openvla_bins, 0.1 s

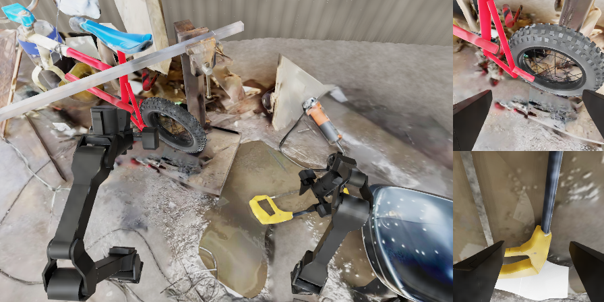R 307 196 1015, -35 60 72, 29 80 -53, 62. L -284 -61 800, 3 -33 94, 100 5 -1, 86. Camera 1003, 2 -54 -84

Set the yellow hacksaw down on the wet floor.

124 126 127 128 128 128 176 128 128 128 128 128 128 255
